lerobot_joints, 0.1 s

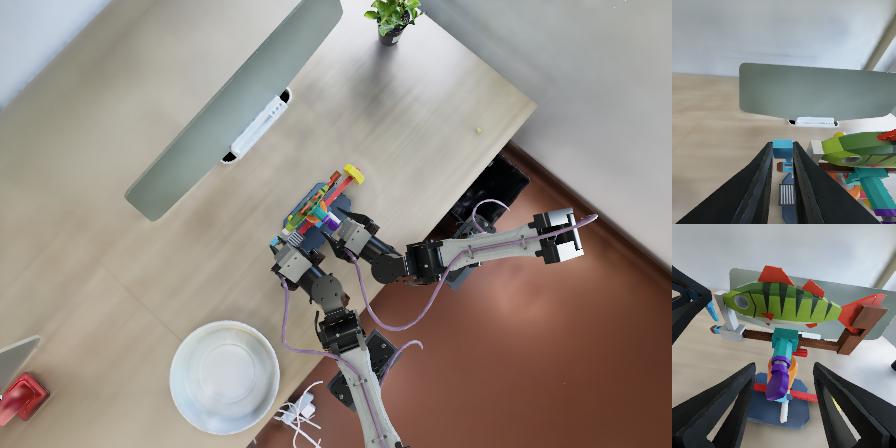R joints 52 69 39 11 46 7, 307 -16 257, 97 8 -23, 11 -98 13, 58. L joints -29 64 45 4 -25 -12, 363 102 296, 97 -5 -25, -3 -100 9, 18. Camera 240 50 1176, 7 -7 -100, -75 -66 0
{"right_j1.pos": 52.5, "right_j2.pos": 69.3, "right_j3.pos": 38.8, "right_j4.pos": 11.1, "right_j5.pos": 46.3, "right_j6.pos": 6.5, "right_grip.pos": 65, "left_j1.pos": -29.2, "left_j2.pos": 64.2, "left_j3.pos": 44.7, "left_j4.pos": 3.8, "left_j5.pos": -25.3, "left_j6.pos": -12.0, "left_grip.pos": 21}

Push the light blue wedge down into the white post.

{"right_j1.pos": 52.5, "right_j2.pos": 69.3, "right_j3.pos": 38.8, "right_j4.pos": 11.1, "right_j5.pos": 46.3, "right_j6.pos": 6.5, "right_grip.pos": 67, "left_j1.pos": -29.9, "left_j2.pos": 64.3, "left_j3.pos": 43.3, "left_j4.pos": 5.7, "left_j5.pos": -26.4, "left_j6.pos": -10.5, "left_grip.pos": 0}
